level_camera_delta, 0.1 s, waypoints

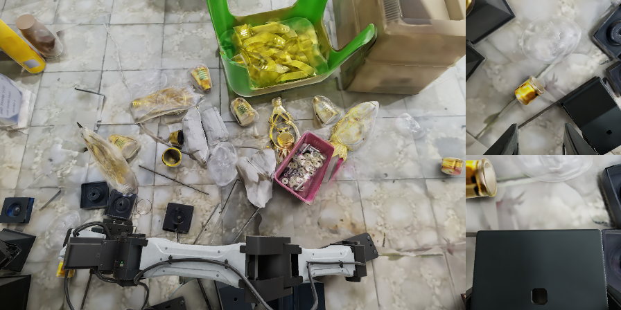R -319 686 -26, -58 81 8, 13 0 99, 74. L -459 553 -46, -11 99 11, 68 0 73, 32. Camera 765, 0 96 29, 100 0 0

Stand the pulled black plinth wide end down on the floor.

R505506500499500498459 L500500500501500501499
